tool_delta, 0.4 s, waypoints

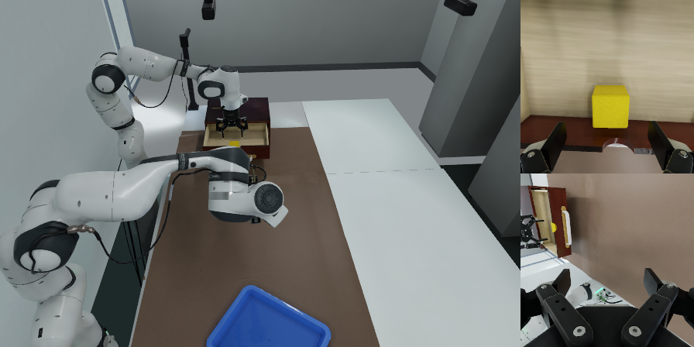R -33 774 783, -15 70 70, 7 72 -70, 88. L -134 905 1346, 0 100 1, 100 0 9, 87. Camera 1111, 0 65 76, 100 0 0

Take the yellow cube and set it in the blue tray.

R500500500500500500500 L497506561500498500501
